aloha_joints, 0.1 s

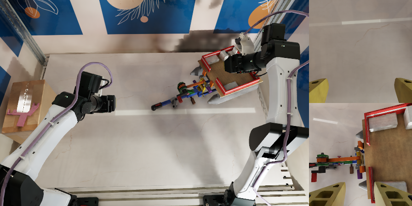R joints -10 117 130 -76 -27 -16, 469 -312 261, 47 38 -80, 28 -92 -28, 31. L joints -20 88 75 -46 -6 -15, 366 188 177, 51 -7 -86, -6 -100 4, 72. Camera -37 -10 905, 48 -1 -88, -2 -100 0
[-0.356, 1.541, 1.306, -0.806, -0.109, -0.262, 0.77, -0.182, 2.045, 2.267, -1.332, -0.470, -0.275, 0.33]

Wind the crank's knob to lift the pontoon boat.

[-0.293, 1.494, 1.283, -0.887, -0.233, -0.446, 0.78, -0.184, 2.049, 2.261, -1.342, -0.482, -0.284, 0.33]
